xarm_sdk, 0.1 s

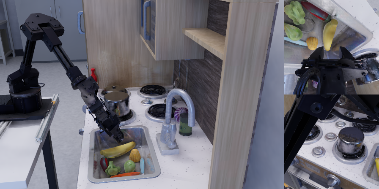R 296 -199 18, 30 44 -85, -59 78 20, 38. Camera 291 -917 457, 12 91 -39, 99 -13 0
arm.set_servo_cartesian([296.3, -199.4, 17.6, 166.9, 29.5, -149.4])
arm.set_gripper_position(608)

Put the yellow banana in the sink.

arm.set_servo_cartesian([296.4, -200.0, 60.5, 166.8, 29.9, -149.2])
arm.set_gripper_position(598)
